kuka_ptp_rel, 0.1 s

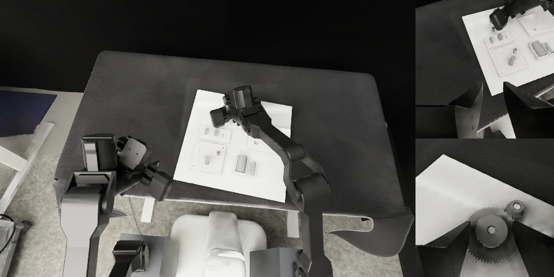R joints 25 132 95 -8 0 0, 542 0 30, 64 29 -71, 42 -91 0, 44. L joints 5 52 63 -62 22 25, 234 206 237, 61 -32 -72, -46 -89 0, 22. Camera 19 55 854, 43 2 -90, 8 -100 2

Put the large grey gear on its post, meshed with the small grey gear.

R: PTP_REL {A1 0.00, A2 0.09, A3 0.20, A4 -0.02, A5 0.29, A6 -0.06}
R: GRIP(40.9)
L: GRIP(21.5)
